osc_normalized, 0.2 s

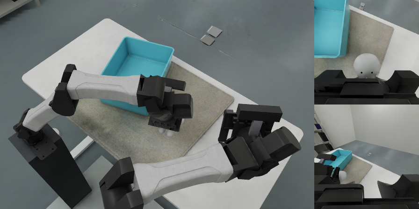R 401 -311 258, 73 61 -32, 64 -77 -1, 73. L 323 -122 117, 48 12 -87, 42 -90 10, 49. Camera -45 -425 932, 41 40 -82, 69 -72 0

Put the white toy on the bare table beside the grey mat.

[0.000, 0.000, 0.000, 0.000, 0.000, 0.000, -0.98, -0.006, 0.156, 0.081, -0.026, -0.027, 0.126, 0.83]
